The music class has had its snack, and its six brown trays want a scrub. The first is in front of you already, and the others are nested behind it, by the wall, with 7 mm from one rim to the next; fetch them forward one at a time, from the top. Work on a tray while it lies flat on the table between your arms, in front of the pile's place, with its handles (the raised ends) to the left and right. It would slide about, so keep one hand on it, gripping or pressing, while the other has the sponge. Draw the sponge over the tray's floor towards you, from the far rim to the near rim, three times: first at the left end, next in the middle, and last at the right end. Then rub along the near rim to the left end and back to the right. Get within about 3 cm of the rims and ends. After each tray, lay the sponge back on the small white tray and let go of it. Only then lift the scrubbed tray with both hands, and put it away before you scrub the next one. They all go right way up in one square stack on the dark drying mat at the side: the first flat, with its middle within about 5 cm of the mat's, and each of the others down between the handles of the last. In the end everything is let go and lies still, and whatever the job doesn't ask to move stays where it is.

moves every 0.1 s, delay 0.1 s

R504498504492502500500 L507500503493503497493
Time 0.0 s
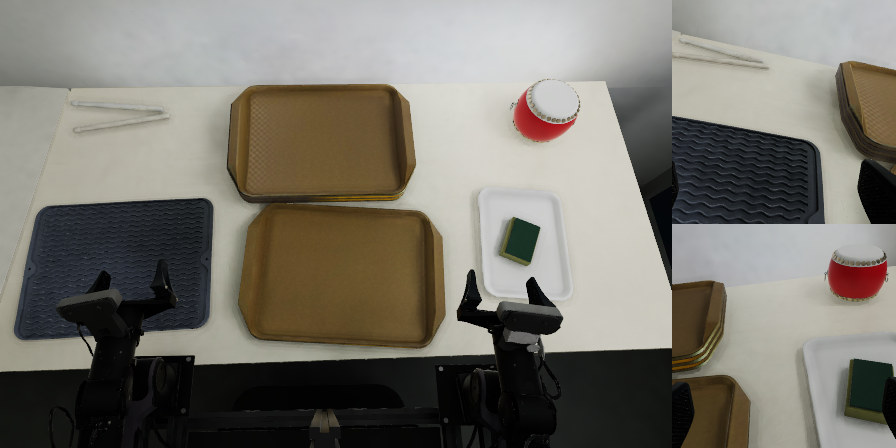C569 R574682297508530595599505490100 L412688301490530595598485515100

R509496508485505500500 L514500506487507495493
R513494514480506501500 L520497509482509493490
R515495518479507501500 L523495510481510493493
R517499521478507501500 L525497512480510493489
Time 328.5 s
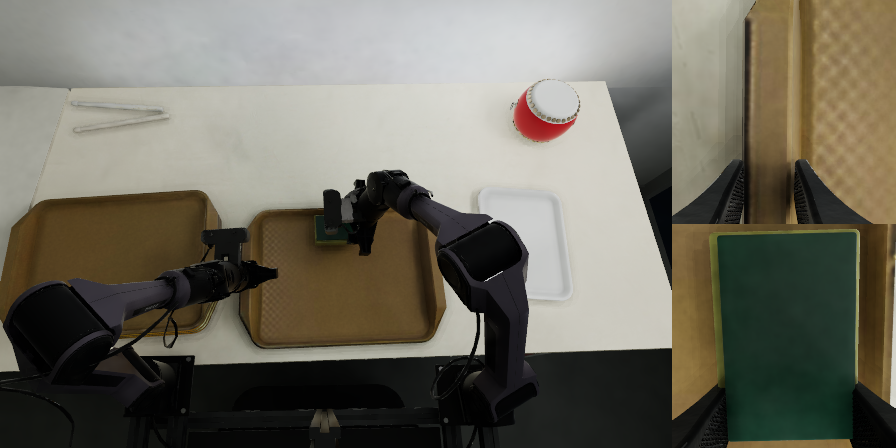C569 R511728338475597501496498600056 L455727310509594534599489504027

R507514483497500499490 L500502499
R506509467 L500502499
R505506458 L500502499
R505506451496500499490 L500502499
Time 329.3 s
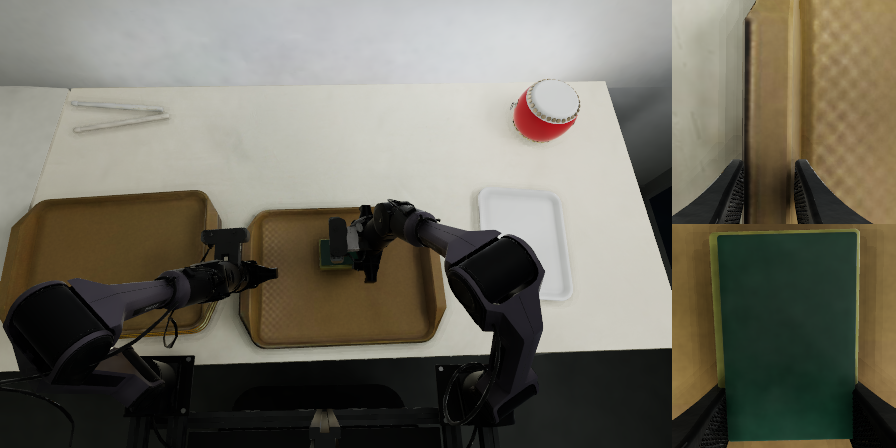C569 R513730319475597501495497600056 L455727310509594534599489504027

R508507449496500498490 L500502499
R508507449496500498490 L500502499
R508507448496501498490 L500502499
R509507449496501499490 L500502499
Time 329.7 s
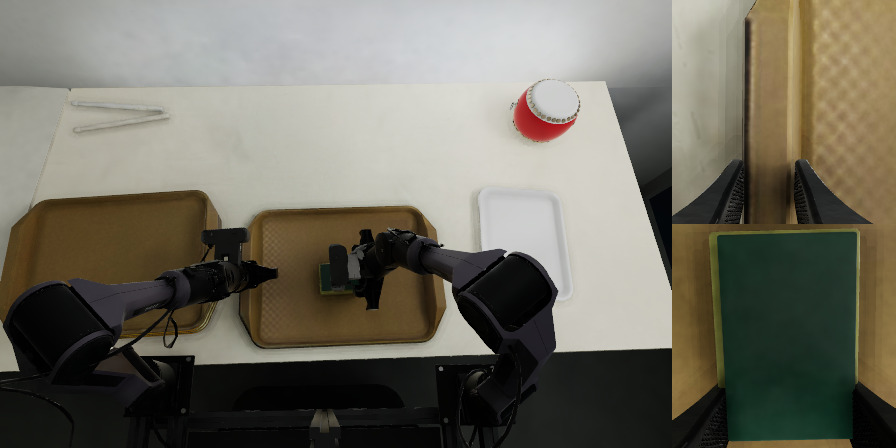C569 R513730305475597502494497600056 L455727310509594534599489504027

R509506450496502499490 L500502499
R510506453495502498490 L500502499
R510506457495501498490 L500502499
R510506463495501498490 L500502499
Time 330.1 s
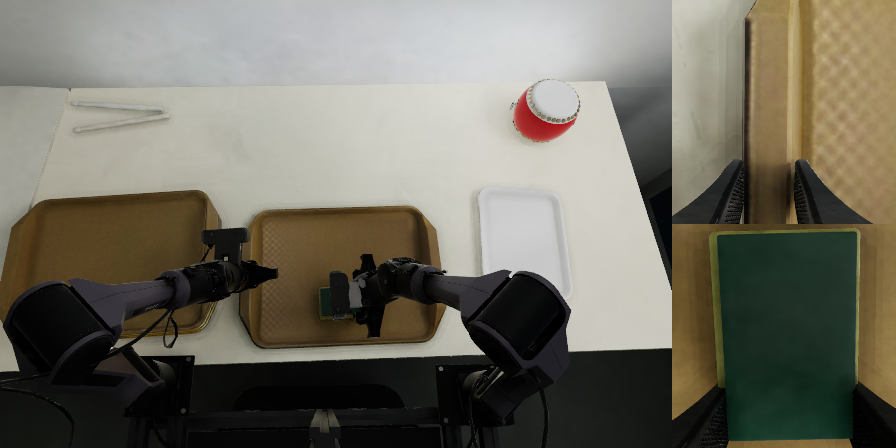C569 R513730293474597501494497600056 L455727310509594534599489504027

R509506471496502498490 L500502499
R509502480496501497490 L499502499
R508498487496501497490 L500502499
R508489490496502498490 L500502499
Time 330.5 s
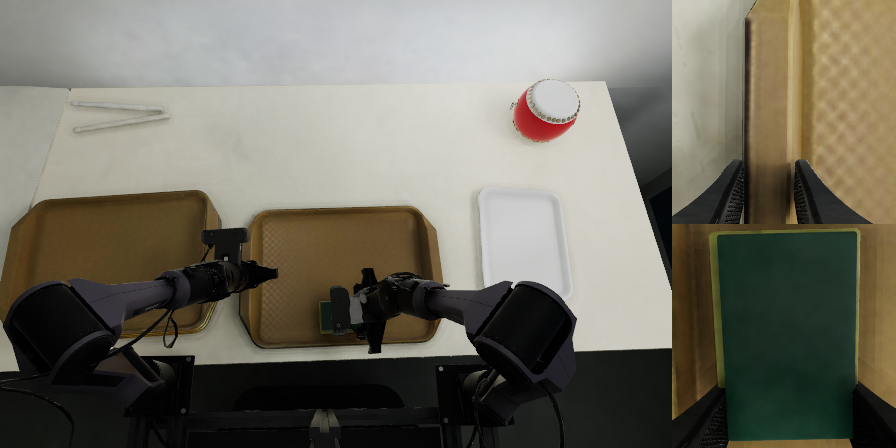C569 R514730288475597500495498600056 L455727310509594534599489504027

R507481491497501498490 L500502499
R506486493497501498490 L500502499
R505493495498500498490 L500502499
R504499496 L500502499
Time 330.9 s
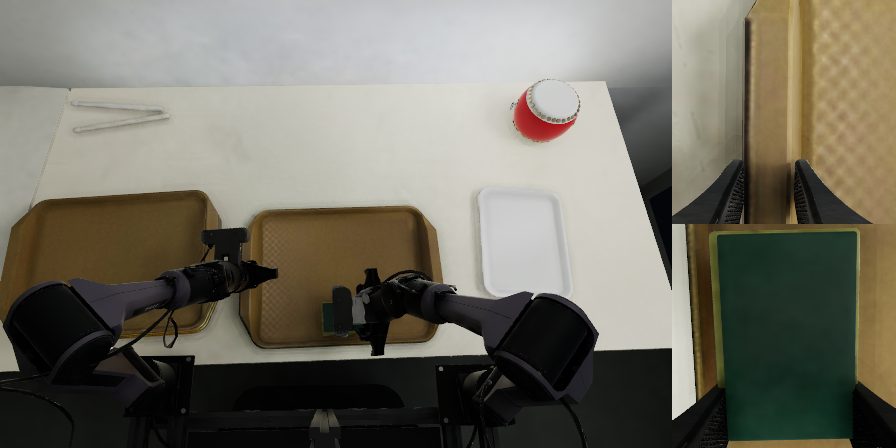C569 R515725286475597499495500600056 L455727310509594534599489504027

R503500497 L500502499
R503500497 L500502499
R503500496 L500502499
R502500497 L500502499
R502500497 L500502499
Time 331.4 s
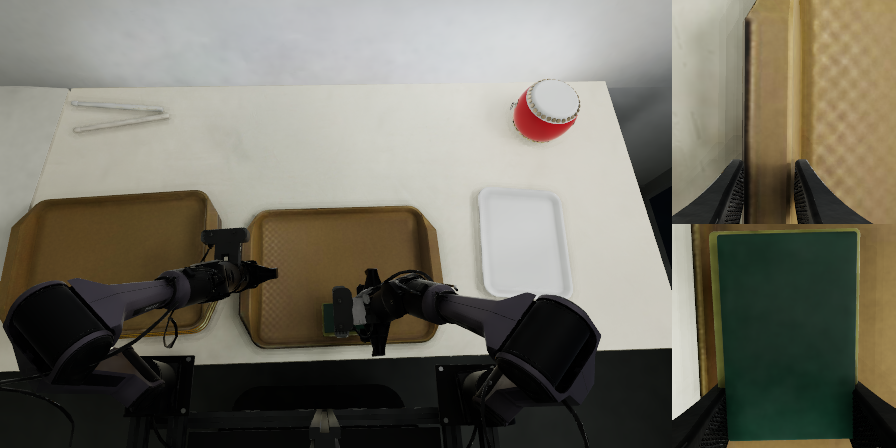C569 R515725286476597499495500600056 L455727310509594534599489504027

R502501498 L500502499
L500502499
L500502499
L500502499
L500502499
R508502512499502500490 L500502499
R514503526500504500490 L500502499
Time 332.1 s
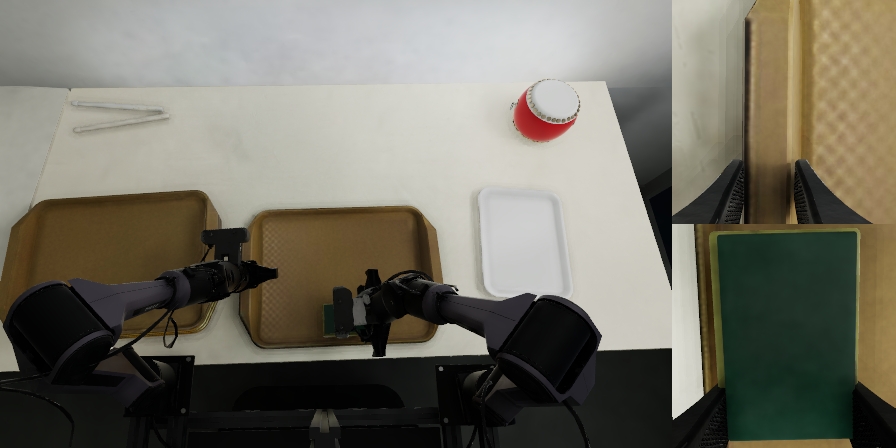C569 R516725286476597498495501600056 L455727310509594534599489504027

R516503531500504500490 L500502499
R516503535500504500490 L500502499
R516503538500504500490 L500502499
R514503535500503500490 L500502499
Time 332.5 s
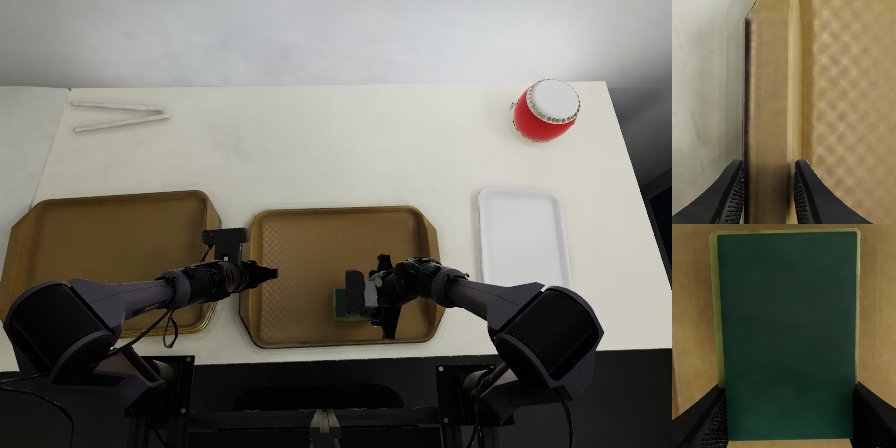C569 R523726297476597500500500600056 L455727310509594534599489504027

R515502536500503500490 L500502499
R517501537499504500490 L500502499
R516501535499503500490 L500502499
R517502536500503500490 L500502499
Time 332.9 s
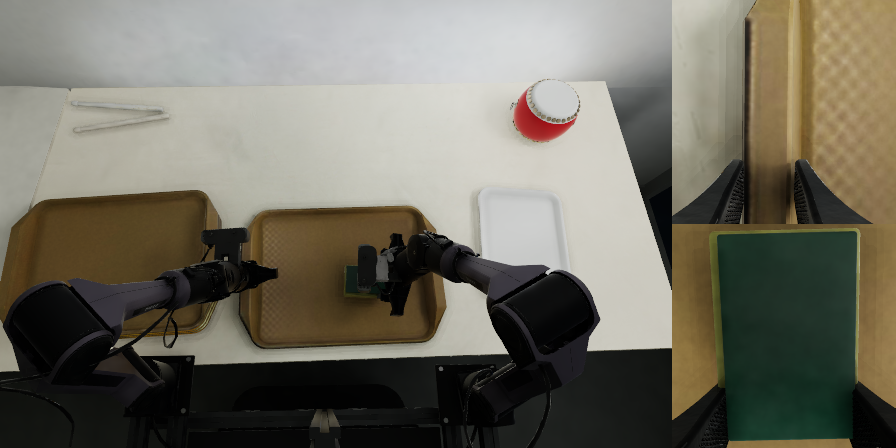C569 R528726308476597501506501600056 L455727310509594534599489504027

R518503537500503500490 L500502499
R517503534 L500502499
R518503535500502500490 L500502499
R519504537500503500490 L500502499
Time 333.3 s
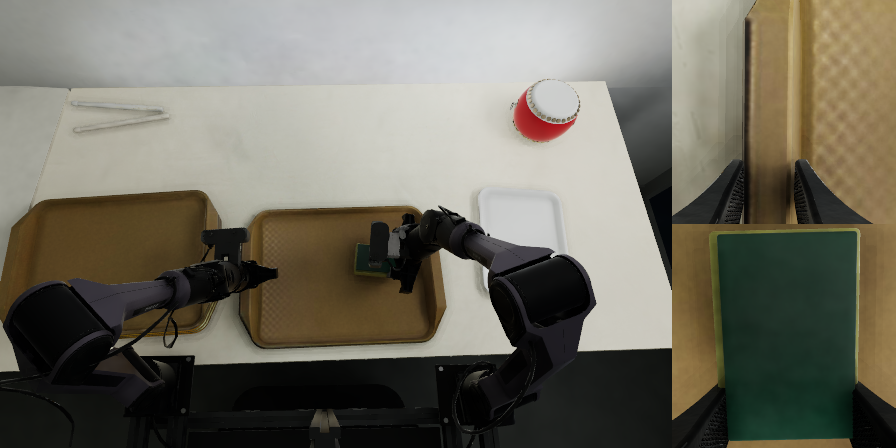C569 R534726319476597502510501599056 L455727310509594534599489504027

R518505535 L500502499
R519506536500503499490 L500502499
R519507537499503499490 L500502499
R518507534499503500490 L500502499
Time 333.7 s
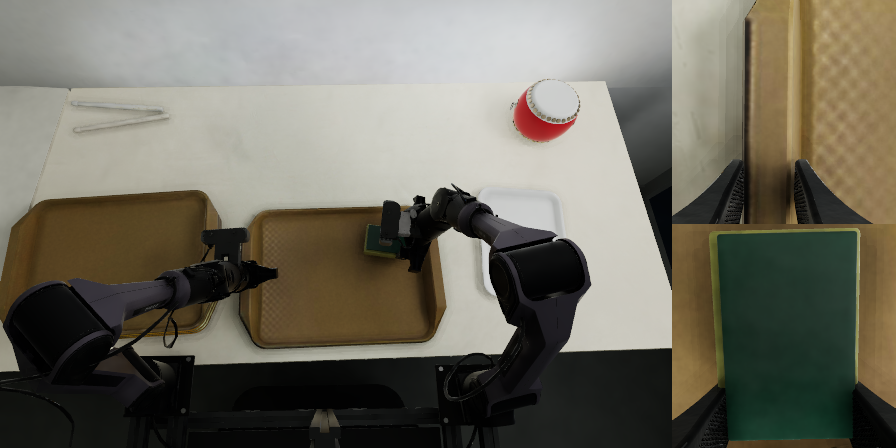C569 R540728331476597503514500599056 L455727310509594534599489504027

R512510522 L500502499
R506513510 L500502499
R503511489 L500502499
R504507474 L500502499
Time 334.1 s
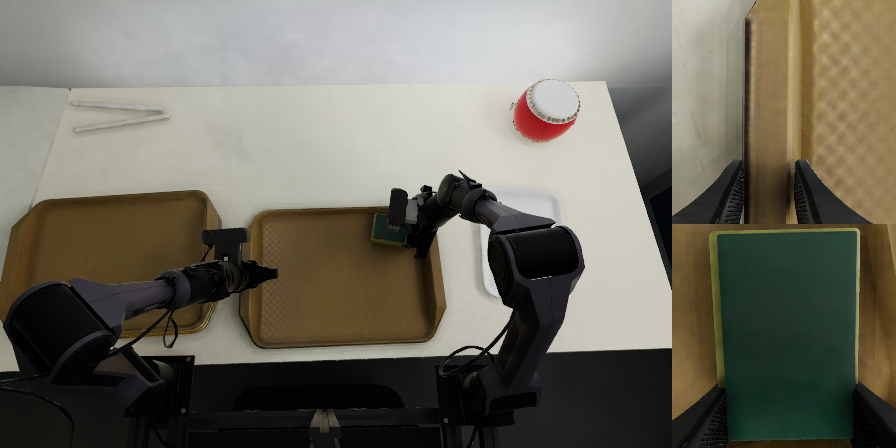C569 R543730335476597503516501599056 L455727310509594534599489504027

R504505466 L500502499
R504505459 L500502499
R504506455 L500502499
R503506457 L500502499
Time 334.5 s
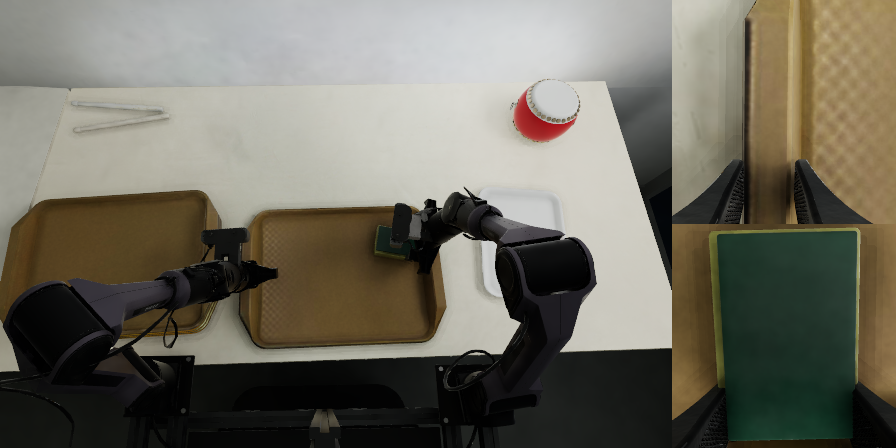C569 R545730324476597505517499598056 L455727310509594534599489504027

R503506456 L500502499
R503506454 L500502499
R503505456 L500502499
R503505456 L500502499
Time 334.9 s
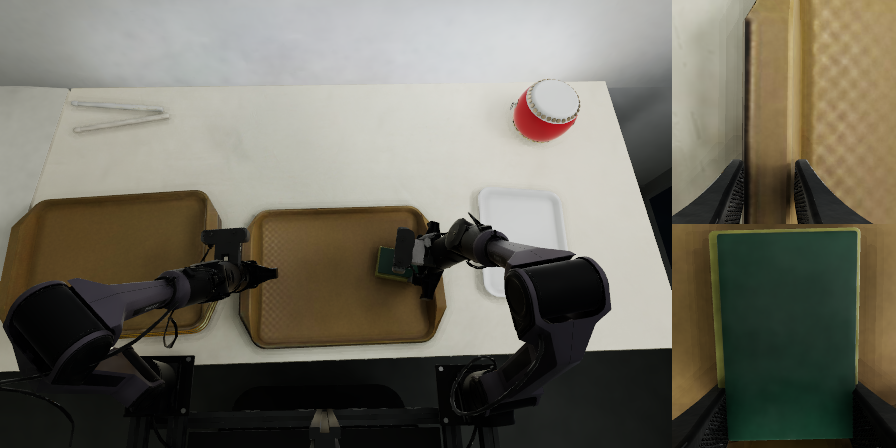C569 R545730311476597506517499599056 L455727310509594534599489504027

R503505454 L500502499
R503505457 L500502499
R504505456 L500502499
R504505453 L499502499
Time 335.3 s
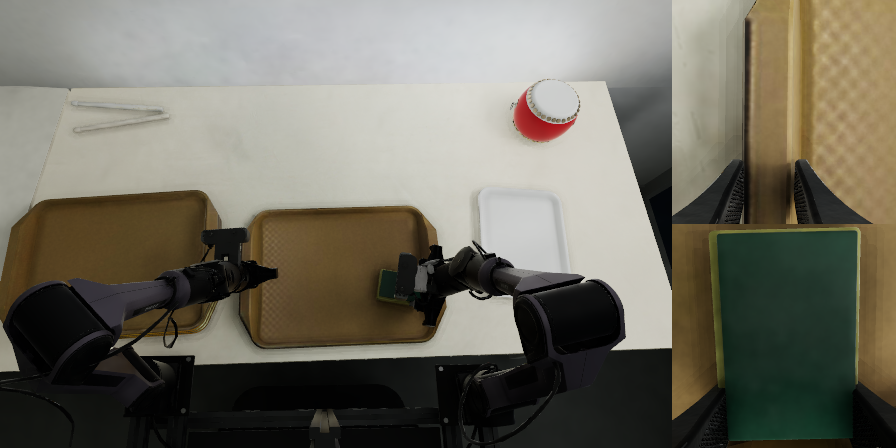C569 R545730299475597506517498599056 L455727310509594534599489504027

R504505455497499499490 L500502499
R488504469497498499490 L500502499
R473504482497497499490 L500502499
R464504489496497500490 L500502499
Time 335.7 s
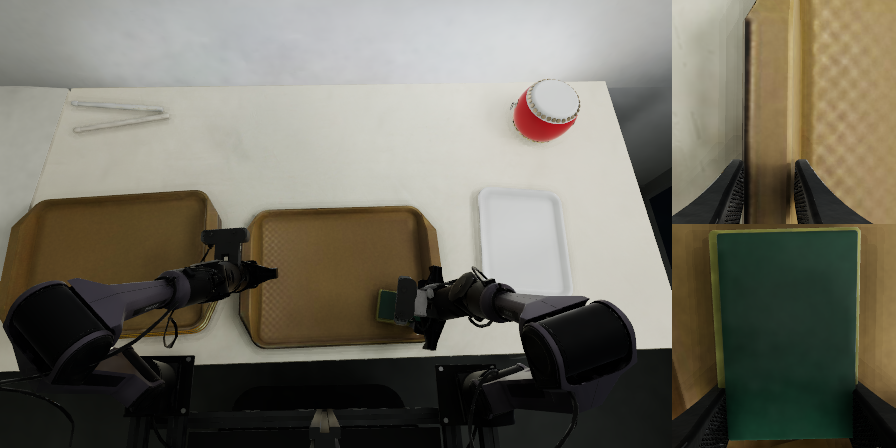C569 R542731290476597506514497599056 L455727310509594534599489504027

R460504489496497500490 L500502499
R457504491496497500490 L500502499
R459504493497497499490 L500502499
R459504494498497499490 L500502499
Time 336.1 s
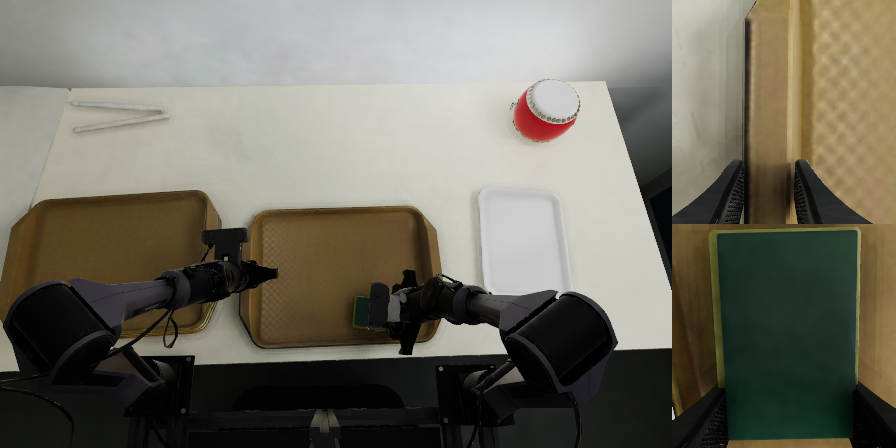C569 R528731288475597503510500600056 L455727310509594534599489504027

R458504495498497499490 L500502499
R459504496499497499490 L500502499
R458504497499497499490 L500502499
R457503496499496498490 L500502499
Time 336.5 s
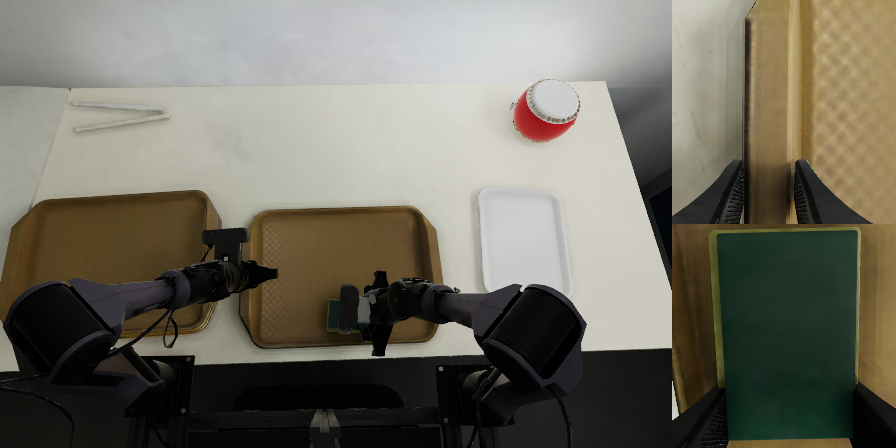C569 R514731287474597502506500600056 L455727310509594534599489504027

R458503496499496498490 L500502499
R459504496499497498490 L500502499
R458504496499497499490 L500502499
R459504496499496499490 L500502499
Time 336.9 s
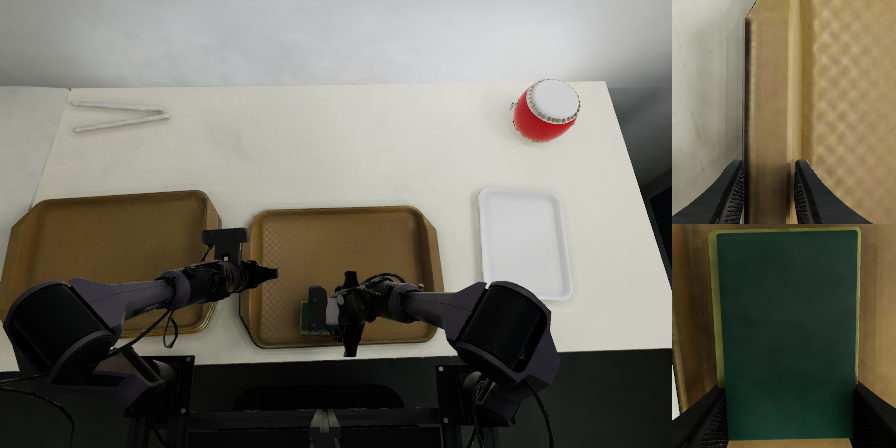C569 R500730286475597500501500600056 L455727310509594534599489504027

R458503496500496499490 L500502499
R457503496500496499490 L500502499
R458504497500496499490 L500502499
R473504498 L500502499
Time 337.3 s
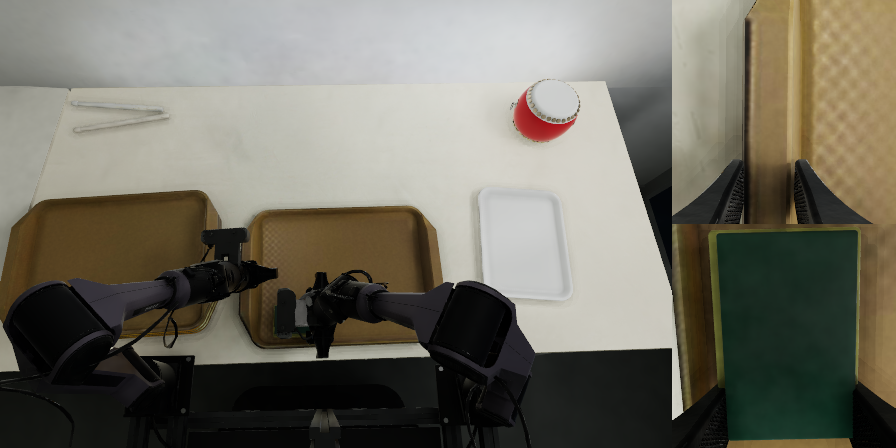C569 R486730285475597498497501600056 L455727310509594534599489504027

R487504499 L500502499
R511505501500501499490 L500502499
R528504503500503499490 L500502499
R539504503500504499490 L500502499
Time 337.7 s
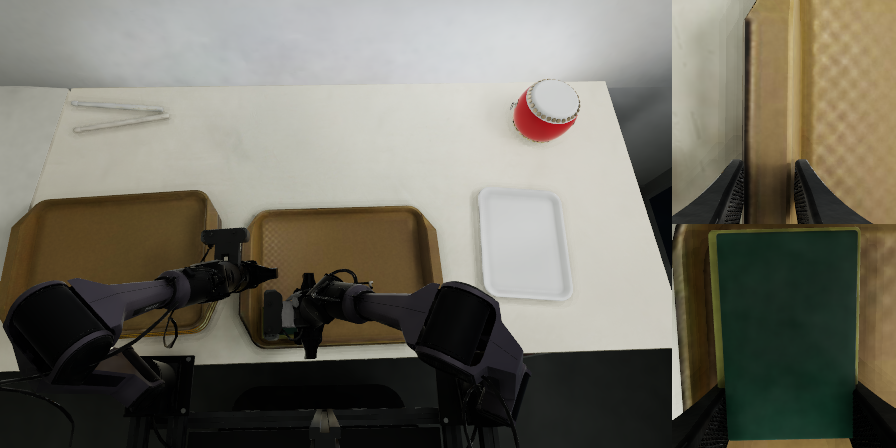C569 R486730285476597499496500600056 L455727310509594534599489504027

R545504504499504499490 L500502499
R546505504499504499490 L500502499
R546505504499504499490 L500502499
R546505504500505499490 L500502499
